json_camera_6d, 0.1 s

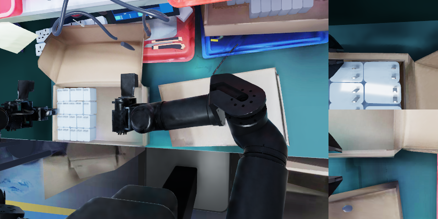R -73 6 832, 24 -5 97, 97 1 -24, 37. L -491 9 967, 19 -6 98, 98 4 -19, 11. Camera 902, -24 5 -97
{"right": {"position": [-0.073, 0.006, 0.832], "rotation": [-0.007, -0.999, -0.050, 0.971, 0.005, -0.240], "gripper": 0.037}, "left": {"position": [-0.491, 0.009, 0.967], "rotation": [0.033, -0.997, -0.063, 0.982, 0.044, -0.186], "gripper": 0.011}}

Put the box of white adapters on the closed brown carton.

{"right": {"position": [-0.086, 0.005, 0.839], "rotation": [-0.009, -0.999, -0.049, 0.971, 0.003, -0.238], "gripper": 0.036}, "left": {"position": [-0.490, 0.009, 0.968], "rotation": [0.032, -0.997, -0.063, 0.978, 0.044, -0.202], "gripper": 0.025}}
